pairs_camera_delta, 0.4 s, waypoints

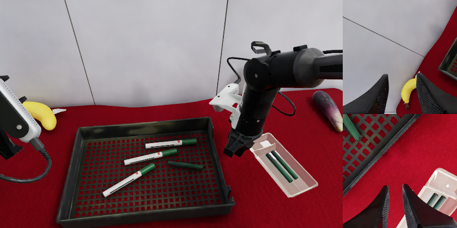R 161 80 623, -3 69 72, 62 -55 56, 16. L -262 -36 425, 12 -40 91, 52 81 28, 34. Camera 570, -3 -73 -69

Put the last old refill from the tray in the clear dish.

R: position x=-120 y=+13 z=+17 rotation rx=+0.9 ry=-20.3 rz=-15.3 grip=-1 | L: position x=+0 y=+0 z=+0 grip=-1
